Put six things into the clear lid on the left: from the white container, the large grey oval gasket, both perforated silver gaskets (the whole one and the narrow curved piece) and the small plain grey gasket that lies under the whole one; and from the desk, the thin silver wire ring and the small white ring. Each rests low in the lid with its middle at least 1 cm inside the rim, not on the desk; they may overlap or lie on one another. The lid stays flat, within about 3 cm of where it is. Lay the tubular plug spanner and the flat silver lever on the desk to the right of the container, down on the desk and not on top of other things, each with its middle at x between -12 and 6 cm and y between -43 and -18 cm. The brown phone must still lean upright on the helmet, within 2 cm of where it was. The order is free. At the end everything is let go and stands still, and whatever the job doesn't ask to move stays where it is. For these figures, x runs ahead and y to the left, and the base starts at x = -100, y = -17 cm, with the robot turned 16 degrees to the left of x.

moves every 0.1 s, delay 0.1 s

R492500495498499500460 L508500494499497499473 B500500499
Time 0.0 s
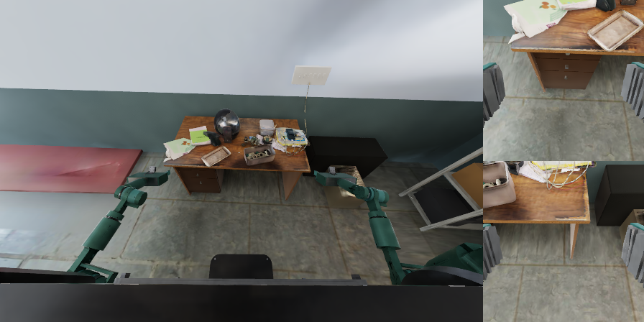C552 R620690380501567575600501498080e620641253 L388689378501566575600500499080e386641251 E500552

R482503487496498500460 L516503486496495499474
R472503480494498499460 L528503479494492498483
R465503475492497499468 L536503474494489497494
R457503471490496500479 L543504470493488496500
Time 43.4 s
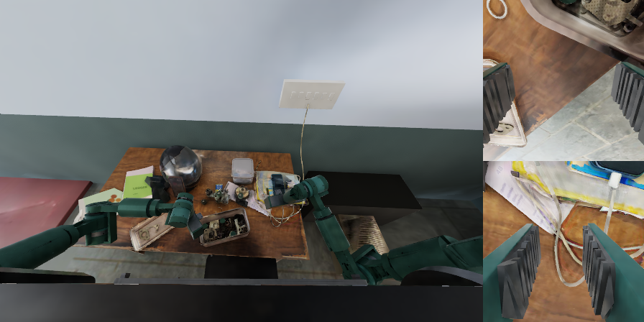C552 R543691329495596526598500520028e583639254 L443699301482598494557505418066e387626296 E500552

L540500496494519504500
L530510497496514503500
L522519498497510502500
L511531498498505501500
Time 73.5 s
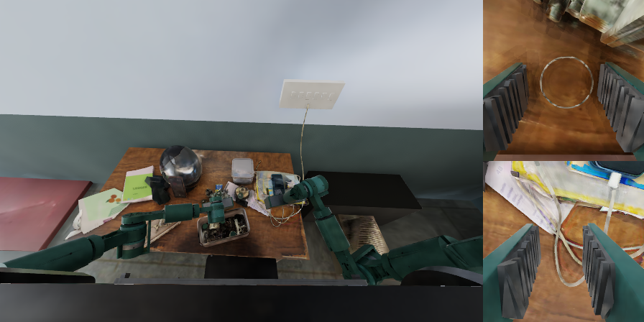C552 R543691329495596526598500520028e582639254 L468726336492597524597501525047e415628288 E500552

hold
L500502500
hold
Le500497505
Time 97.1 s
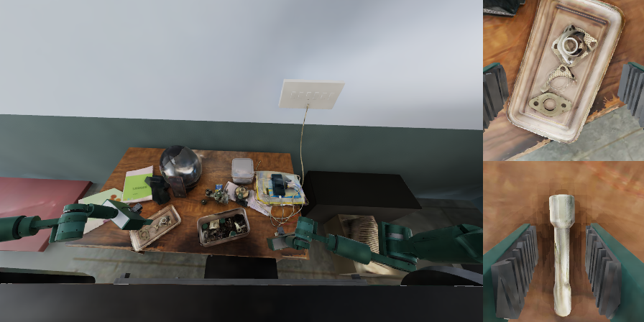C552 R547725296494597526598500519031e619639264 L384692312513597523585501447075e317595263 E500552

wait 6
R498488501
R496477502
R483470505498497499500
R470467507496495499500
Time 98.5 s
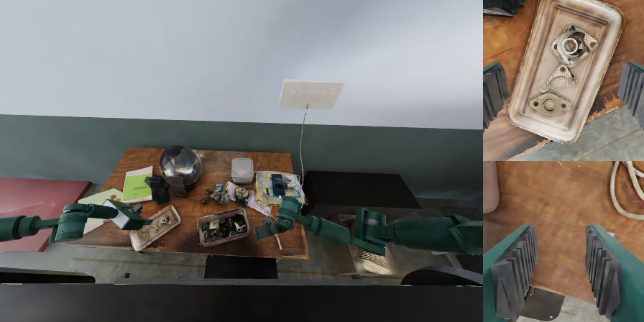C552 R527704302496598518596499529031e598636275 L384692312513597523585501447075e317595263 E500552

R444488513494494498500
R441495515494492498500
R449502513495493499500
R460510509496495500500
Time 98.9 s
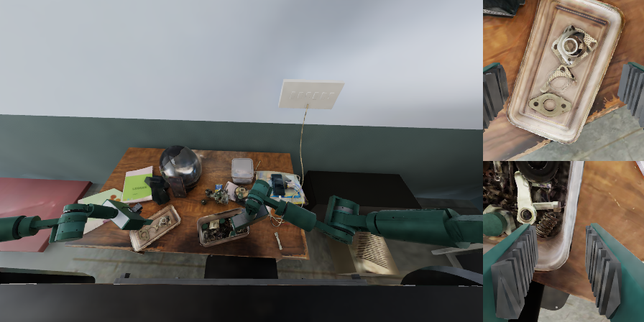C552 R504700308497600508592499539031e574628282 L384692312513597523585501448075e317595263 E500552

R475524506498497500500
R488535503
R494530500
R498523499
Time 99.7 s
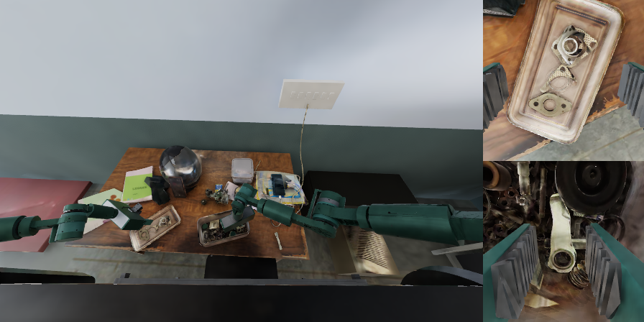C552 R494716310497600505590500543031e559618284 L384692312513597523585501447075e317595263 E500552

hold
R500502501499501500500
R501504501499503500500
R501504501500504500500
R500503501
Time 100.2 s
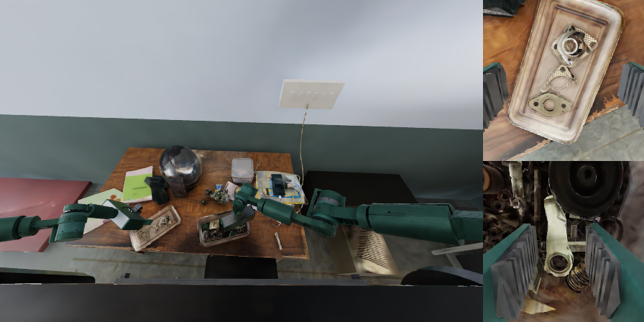C552 R495717310498600505592500540031e559618284 L384692312513597523585501447075e317595263 E500552

R500503500
R499503500
R500504500e496494504
R500503500
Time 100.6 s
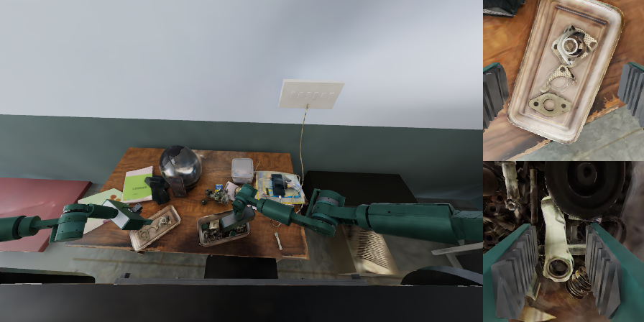C552 R495718310498600505592500539031e558617284 L384692312513597523585501447075e317595263 E500552

R500502501
hold
R500501499
R500502499
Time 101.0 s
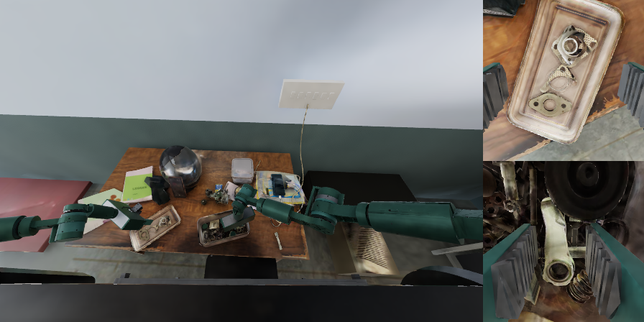C552 R495719310498600505592500538031e557616285 L384692312513597523585501447075e317595263 E500552

R500502500
R500502500
R500501500499500500480
R500500500499500500480
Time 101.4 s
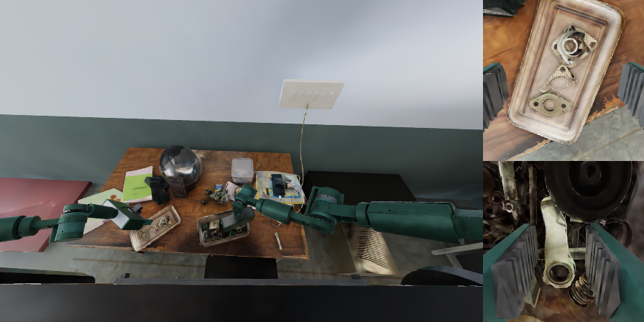C552 R495720310498600505592500538027e557616285 L384692312513597523585501447075e317595263 E500552

R500500500500501500488
R500500500500500500489
R500500500500500500489
hold
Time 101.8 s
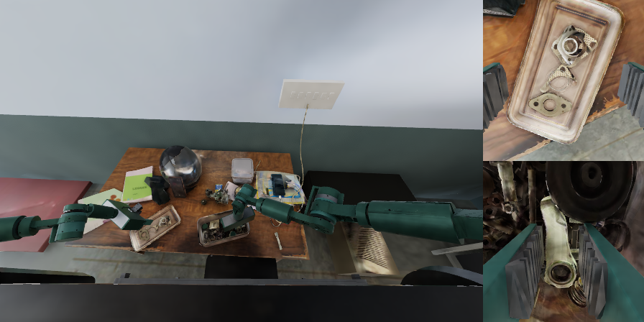C552 R495719311498600504592501538023e557616286 L384692312513597523585501447075e317595263 E500552

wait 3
R500489500
R500478500
R503468499
R504460499
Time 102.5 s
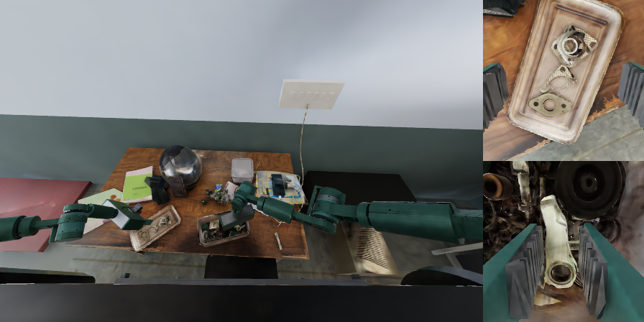C552 R494714311497600505592501538023e559617286 L384692312513597523585501447075e317595263 E500552

R513469496501500500490
R521478494503501500490
R534489488504501501490
R546497483505501502490
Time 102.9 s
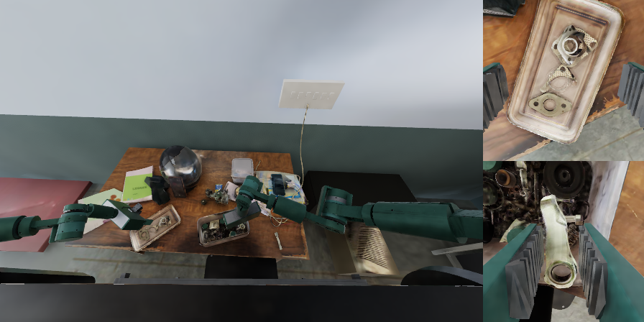C552 R501699308496600508593500537023e572624287 L384692312513597523585501448075e317595263 E500552

R554501481505502502490
R557502480505502501490
R550505483505502501490
R540507486504502501490
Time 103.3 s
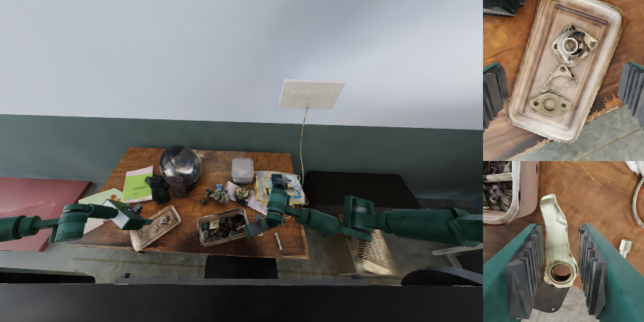C552 R523699300494599515594500535023e595633283 L384692312513597523585501447075e317595263 E500552

R528510490
R517511494502500500490
R511521496
R508531497
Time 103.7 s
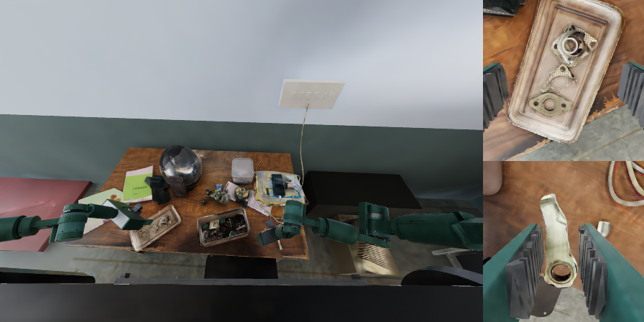C552 R533704296493598519594500533023e606636278 L384692312513597523585501447075e317595263 E500552

R505539498
R501545499e499506482
R500535499e497506484
R500524499
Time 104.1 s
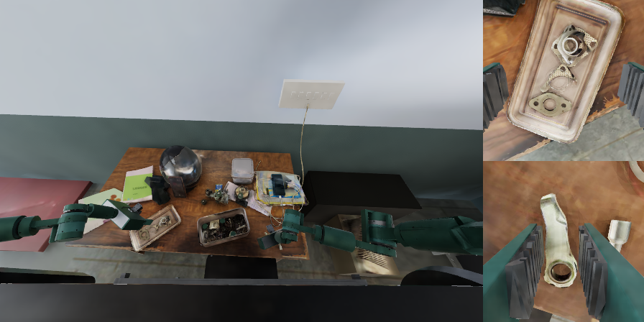C552 R535719296494598520594499533023e608638274 L384692312513597523585501447075e317595263 E500552

R499512500500501501514
R500503500500501500512
R500500500500500500506
hold
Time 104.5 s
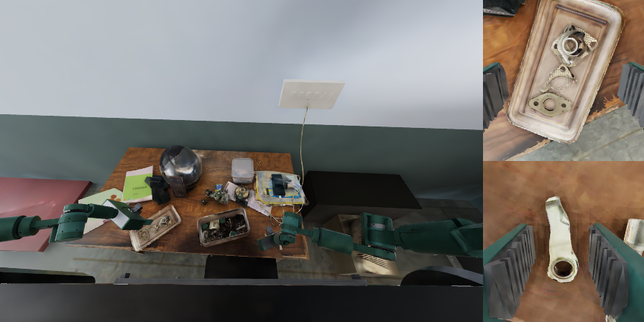C552 R535725296493598520594500533035e608638271 L384692312513597523585501447075e317595263 E500552

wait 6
R500491500
R500481500
R501469497500500500540
R502460494500500500540
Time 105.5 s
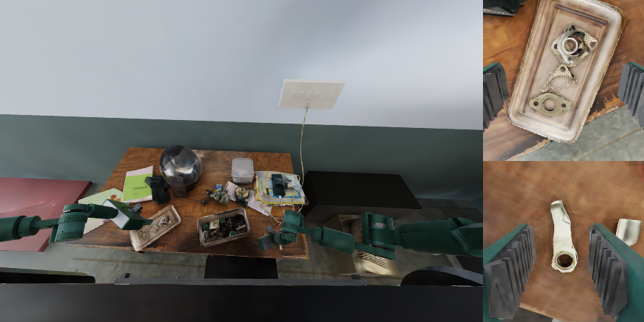C552 R534719296493598520594500533040e608638272 L384692312513597523585501447075e317595263 E500552

R504459489500500500532
R505460485500500500520
R505470488500500500509e500502493
R503478491e499503493
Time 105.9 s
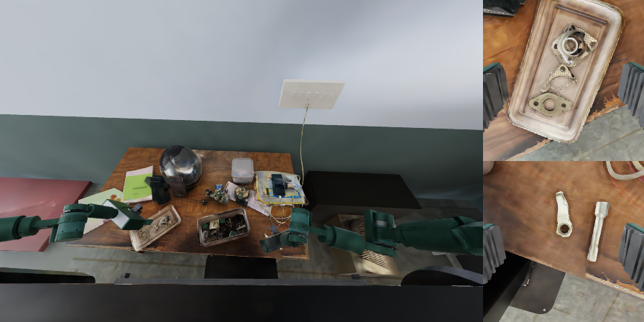C552 R536702291493598520595500533076e610638273 L384692312513597523585501447075e317595263 E500552

R502489494
R500498499
hold
hold
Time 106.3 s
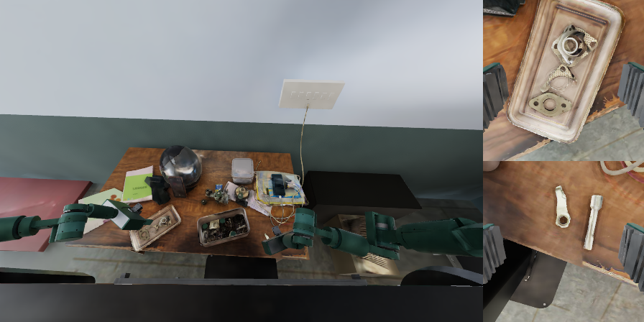C552 R537698289493598520595500533076e610638272 L384692312513597523585501447075e317595263 E500552

hold
hold
hold
hold
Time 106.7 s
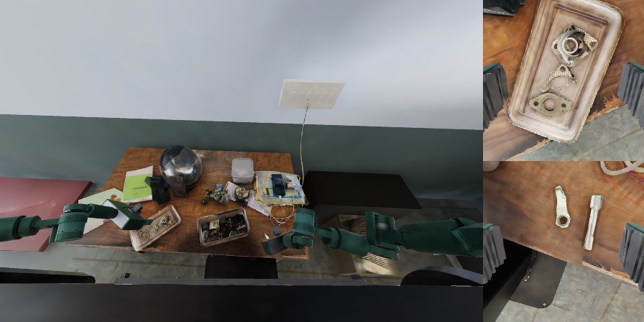C552 R537698289493598520595500533076e610638272 L384692312513597523585501447075e317595263 E500552

hold
hold
hold
hold
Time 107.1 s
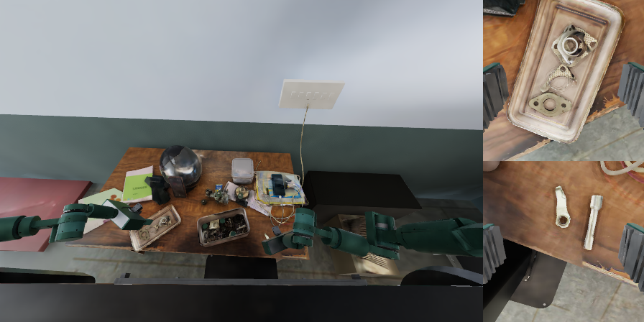C552 R537698289493598520595500533076e610638272 L384692312513597523585501447075e317595263 E500552

hold
hold
hold
hold
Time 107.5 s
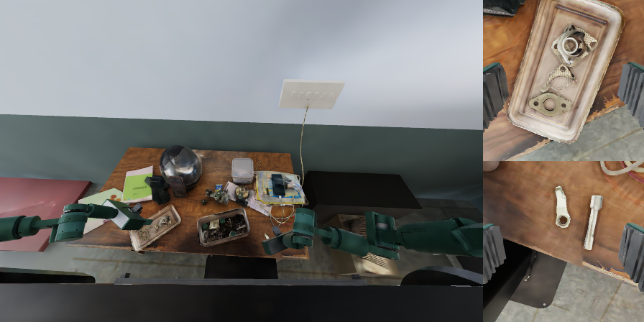C552 R537698289493598520595500533076e610638272 L384692312513597523585501447075e317595263 E500552

done
